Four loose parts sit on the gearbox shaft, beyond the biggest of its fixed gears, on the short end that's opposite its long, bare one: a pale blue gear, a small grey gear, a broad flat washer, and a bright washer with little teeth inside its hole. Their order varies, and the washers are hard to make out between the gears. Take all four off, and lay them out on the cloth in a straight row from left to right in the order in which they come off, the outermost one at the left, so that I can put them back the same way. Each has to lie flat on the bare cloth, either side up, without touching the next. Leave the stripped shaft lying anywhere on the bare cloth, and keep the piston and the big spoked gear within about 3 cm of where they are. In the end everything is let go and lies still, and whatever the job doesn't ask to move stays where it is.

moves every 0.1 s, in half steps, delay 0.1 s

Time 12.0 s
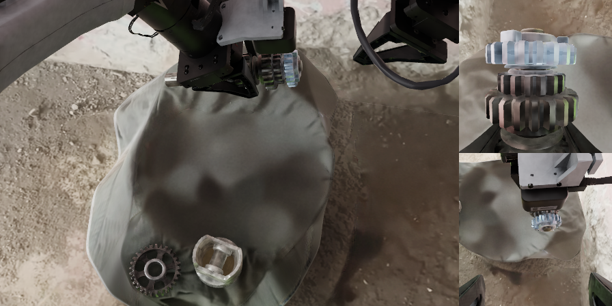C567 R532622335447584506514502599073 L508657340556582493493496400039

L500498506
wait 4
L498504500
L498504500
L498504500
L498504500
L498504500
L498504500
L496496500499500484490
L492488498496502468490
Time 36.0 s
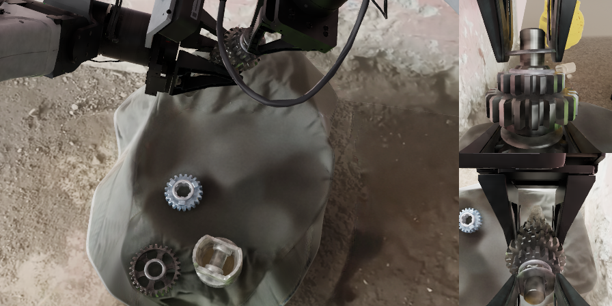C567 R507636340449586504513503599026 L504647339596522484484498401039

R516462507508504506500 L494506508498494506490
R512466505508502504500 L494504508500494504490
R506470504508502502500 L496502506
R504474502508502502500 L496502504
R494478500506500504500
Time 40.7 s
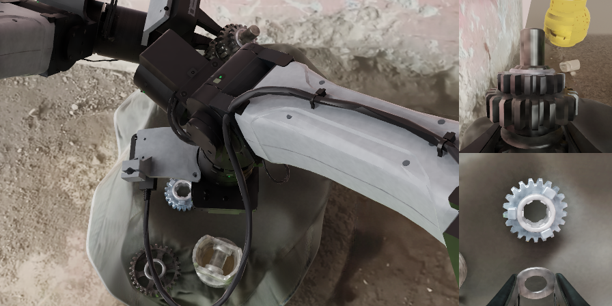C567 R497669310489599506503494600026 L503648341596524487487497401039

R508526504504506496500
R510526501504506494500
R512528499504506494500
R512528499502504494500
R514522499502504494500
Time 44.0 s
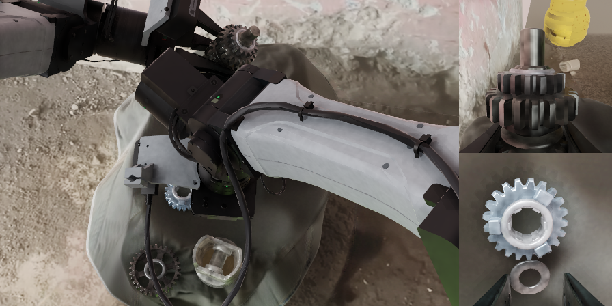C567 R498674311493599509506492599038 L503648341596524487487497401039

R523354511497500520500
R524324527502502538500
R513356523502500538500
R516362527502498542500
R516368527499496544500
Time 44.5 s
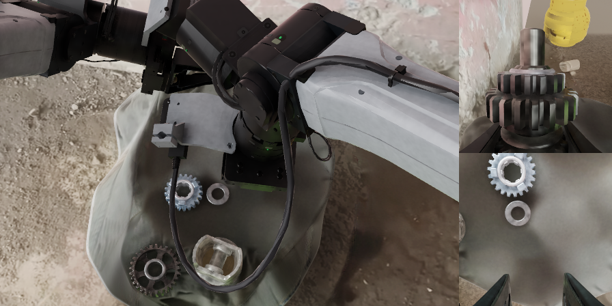C567 R506655314485598508511493599038 L503648341596524487487497401039

R524356541499496550493
R532338558501498556493
R526340573504496560500
R519352577503494558500
R494400574503490544500
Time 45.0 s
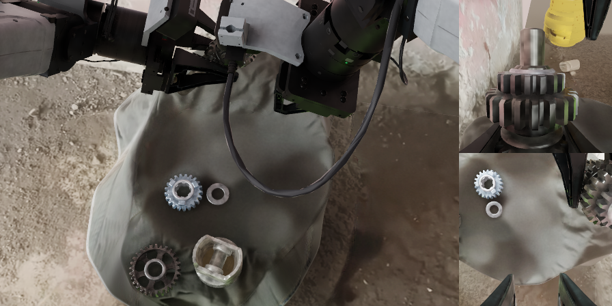C567 R516632328459591510519498598032 L503648341596524487487497401039

R472452570500486530500
R461492556497486518500
R458508533497488514500
R463502516503490514500
R462492508507492514500
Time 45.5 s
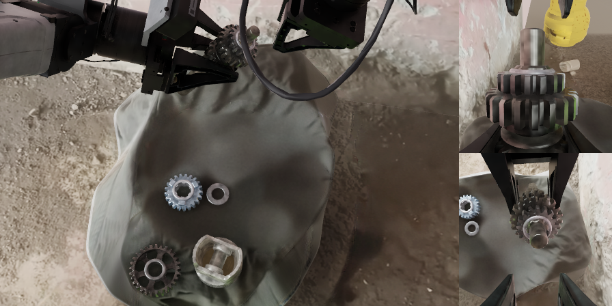C567 R514634340453588506518503598032 L503648341596524487487497401039

R458490508507492514500
R460492508507494514500
R465494510507494514500
R469494512505496514500
R469492512505496514500
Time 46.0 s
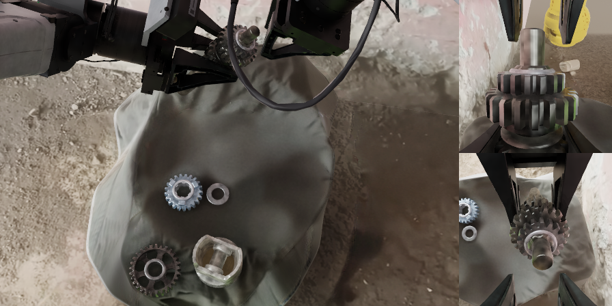C567 R511637340452588506516502599032 L503648341596524487487497401039

R469494512505496514500
R469494510505496512500
R470488508505496512500
R474484508505498512500
R478480507505498512500
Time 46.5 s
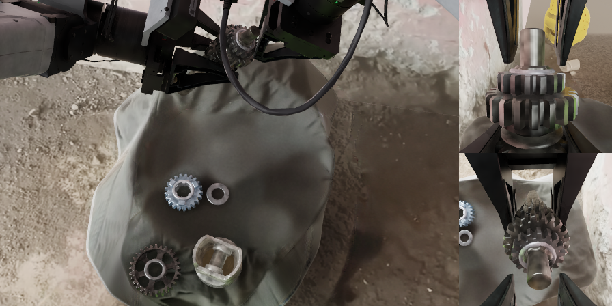C567 R509639341452588506515502599032 L503648341596524487487497401039

R480478507505498512500
R480476507505498512500
R480476507505498512500
R482478505505496512500
R484480505505496510500
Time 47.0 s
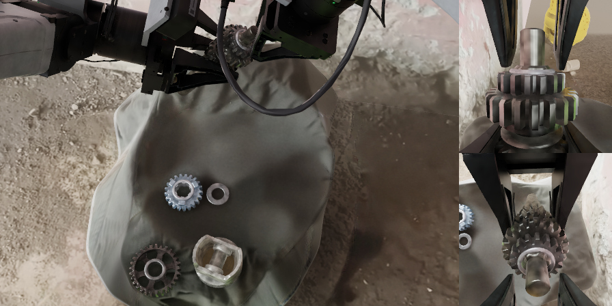C567 R508639341450586506515502599032 L503648341596524487487497401039

R488482505504498506500
R494484504
R498490502
hold
hold
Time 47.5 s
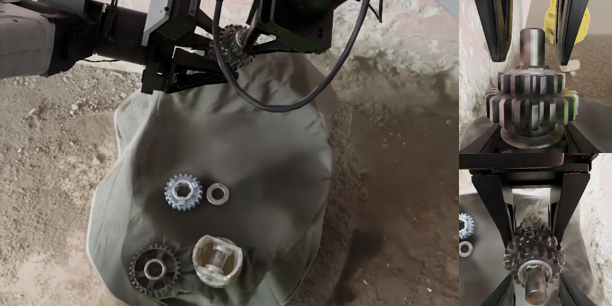C567 R506637342447585507514501599032 L503648341596524487487497401039

hold
R498504500
R494510500
R492514500
R490518501
R496520500
R500522498
R504522498
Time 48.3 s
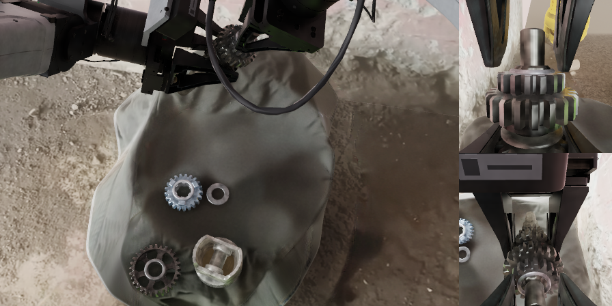C567 R504636342446584509514499599032 L503648341596524487487497401039

R504522498494502496500
R504520498496502496500
R504520498496502496500
R504520498
R504516498
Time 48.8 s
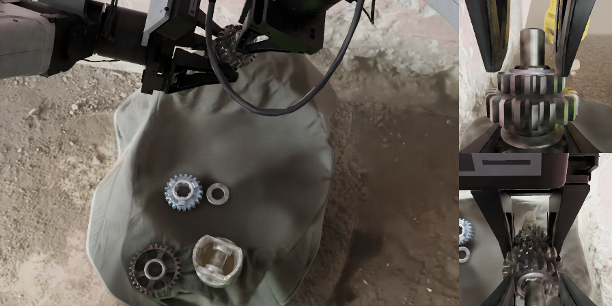C567 R504637342446584508514499599032 L503648341596524487487497401039

R502514498
R502512498
R502510500
R502508500 L500496500
R502508498 L500496500
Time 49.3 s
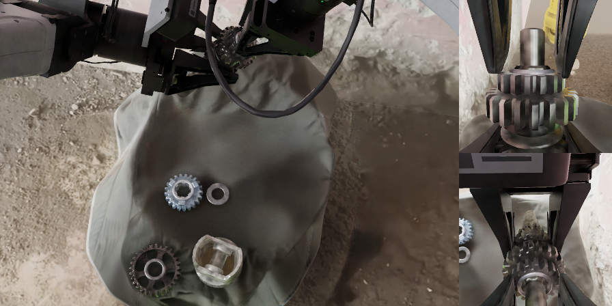C567 R504638342447584508515500599032 L503649341596524487487496401039

R502508498 L500494500
R502508498 L500494500
R502506498 L502494500
R502506498 L502494498
R502506498 L500494498
R502506498 L500494500
R502504498 L500494500
R502504498 L502494498
R502504498 L500494498
R502504498 L500494498
R502504498 L500494498
R502504498 L500494498
R500504498 L500494498
L500494498
L500494498
R500502500498500500487 L500494498
R500502500498500500487 L500494498
R500500502500500500493 L500494498
L502492500
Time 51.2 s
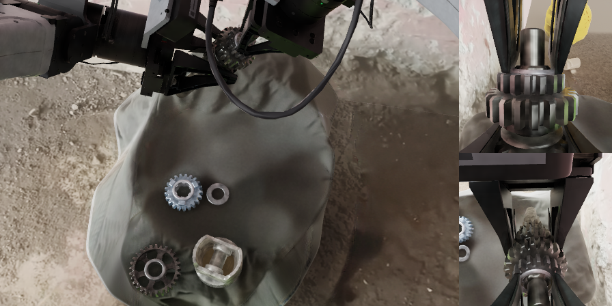C567 R504639342447585507515501599022 L502649341596525487488496401039

R500496502 L502492500
R500496502 L502492500
R500498502500500502507 L502492500
L502492500
R504490502 L502492500
R510482499 L502492500
R516472501 L502492500
R524460499 L502494498
R530450496 L502496498
R538440496
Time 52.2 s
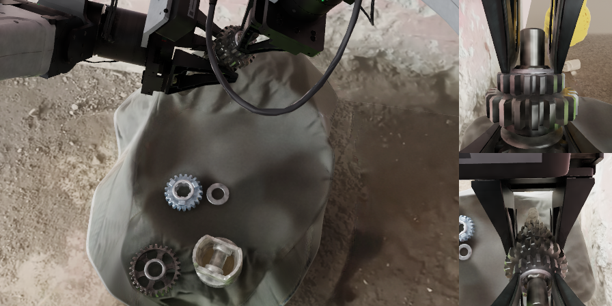C567 R505637341448585506513501599022 L503648341596522486486499401039

R534446498 L496504502
R528452502504502504500 L494508504496496506490
R522460507506502504500 L492512506494496506490
R520462507508502502500 L492514506494496506490
R520462507506504502500 L492512506496496504490
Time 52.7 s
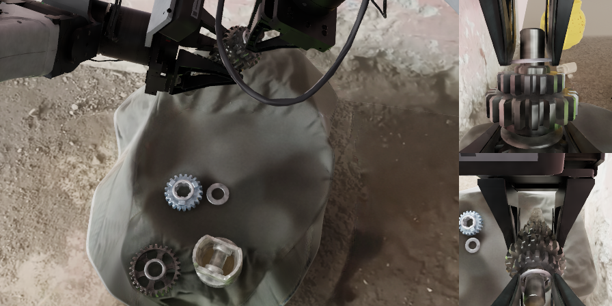C567 R507635340448585504512503599022 L504647340596522484484498401039

R520464507506504502500 L492514506498496504490
R518466507506504502500 L494512506
R514474505508502502500 L494512506
R510476505508502502500 L496510506
R508480504508502502500 L496510504
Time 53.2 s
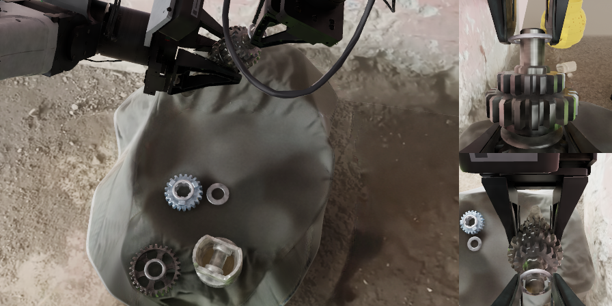C567 R508633341447585504513503599022 L503647340596523485485497401039

R506484504506502500500 L498508504
R496490498 L502508500
R482496493500496504500 L508508496
R479496491500494506500 L510506493
R480496493500494506500 L508506496
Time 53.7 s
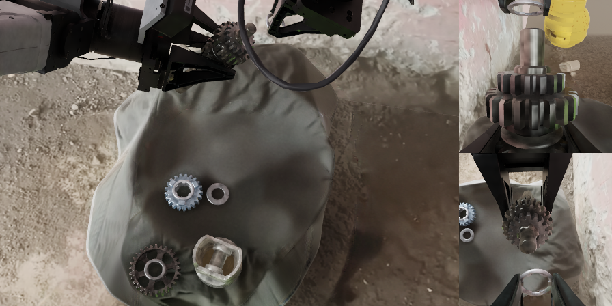C567 R512631342450586508516501599022 L502647341596523487487497401039

R482496493500496506500 L506506496
R486496497500496506500 L506506496
R492498498 L506506498
R496498500 L502506500
L500506502
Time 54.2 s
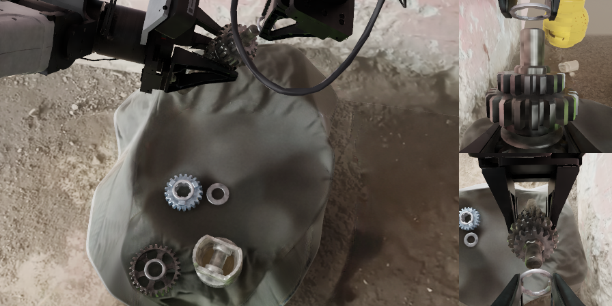C567 R510631341448585507514501599022 L503647341596523486486497401039

L498506502
L498506502
L498506502
L498504502
R513502479500500496500 L498504502
R524504459500500492500 L500504500
R526516436501500482500 L500504500
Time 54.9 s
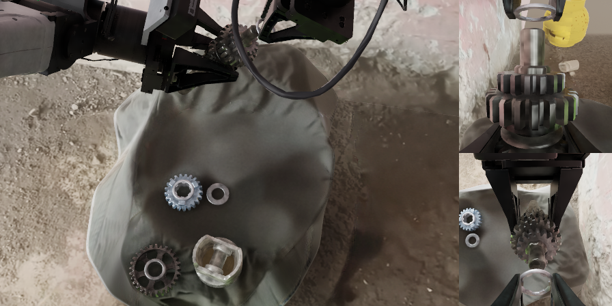C567 R511632339447585506514502599022 L503648341596524486486498401039

R522524433504498474500 L500504500
R514532439504498470500 L500504500
R505552448504498468500 L500504500
R501568456504500466500
R499576456504502464500
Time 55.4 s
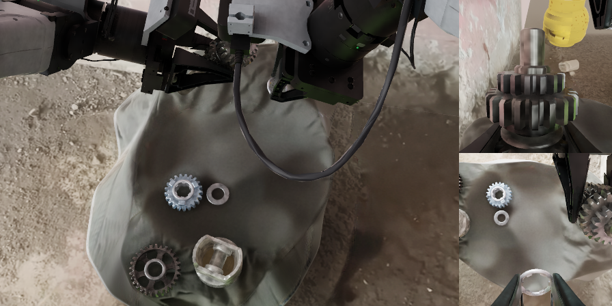C567 R512637322460592503508500600022 L503648341596524486486497401039

R494578464506504462500
R490578473508506461500
R491578481508506463500
R493586486506506464500
R495600490504508462500
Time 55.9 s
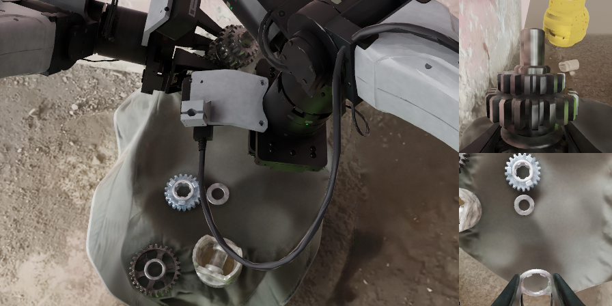C567 R508649312478597504503497600022 L503648341596524486486497401039

R498608492502508462500
R502590498502508468500
R506576504503508478500
R508564508503508486500
R510566505501508488500
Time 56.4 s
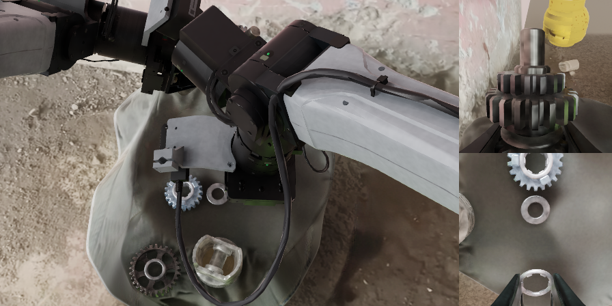C567 R506662310490599506503495600022 L503648341596524486486497401039

R508566504499506488500
R506560504499504488500
R504554502499504490500
R506548502499504490500
R508548500499504488500
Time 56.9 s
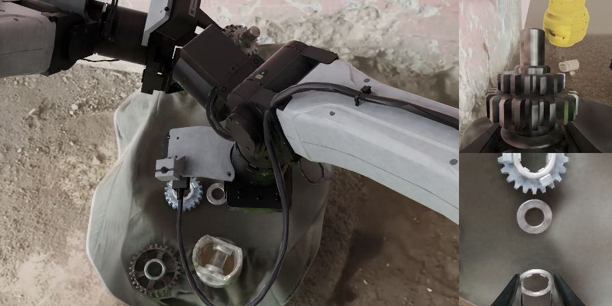C567 R505668310490599506504494600022 L503648341596524486486497401039

R508550500497504488500
R510550497497504488500
R512544497497504488500
R512538497497504488500
R512532499497504488500
